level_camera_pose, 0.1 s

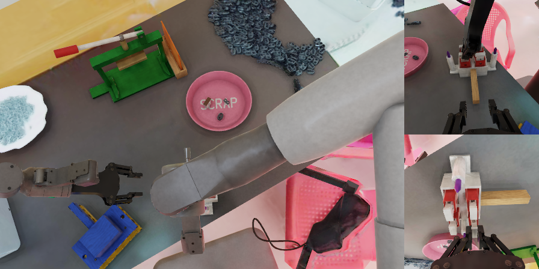R -59 773 165, -1 96 29, -100 1 -7, 9. L -187 757 141, 87 50 5, 6 0 -100, 36. Camera 855, -5 95 32, 100 6 0
R485693291499596529400501493009 L453689285587550505506500400036

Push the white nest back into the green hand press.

R485693291499596529400501493024 L453689285587549505506500400036
